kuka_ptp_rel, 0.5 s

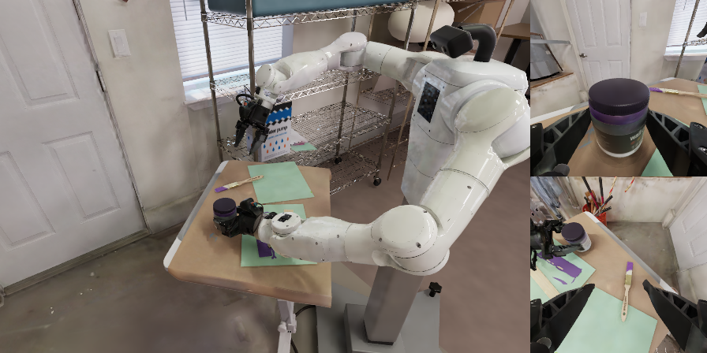R joints 10 -50 -22 -74 84 44 20, 591 -131 175, 36 36 -86, 71 -70 0, 81. L joints 45 -51 -13 -69 -61 -13 1, 606 103 55, 82 -51 -25, -53 -85 -1, 73. Camera 386 803 666, 11 -83 -54, -99 -13 0

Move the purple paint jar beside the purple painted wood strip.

R: PTP_REL {A1 0.94, A2 -0.29, A3 -1.55, A4 0.00, A5 0.93, A6 -0.56, A7 -0.12}
R: GRIP(80.0)
L: PTP_REL {A1 2.62, A2 6.34, A3 -1.37, A4 -3.85, A5 -1.95, A6 -1.63, A7 2.75}
L: GRIP(55.4)
